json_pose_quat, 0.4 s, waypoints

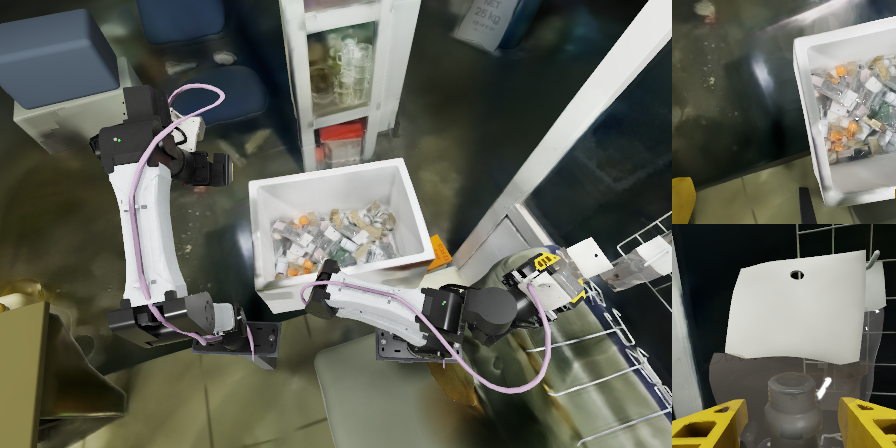R 72 -414 650, 54 -83 18, -84 -55 -2, 43. L 270 275 641, 48 3 -87, 3 -100 -1, 94. Camera -155 -16 1212, 48 1 -88, 3 -100 1
{"right": {"position": [0.072, -0.414, 0.650], "rotation": [0.359, 0.560, -0.313, 0.678], "gripper": 0.043}, "left": {"position": [0.270, 0.275, 0.641], "rotation": [0.010, -0.968, -0.012, -0.250], "gripper": 0.094}}

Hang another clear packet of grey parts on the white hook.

{"right": {"position": [0.051, -0.458, 0.658], "rotation": [0.304, 0.546, -0.266, 0.734], "gripper": 0.000}}
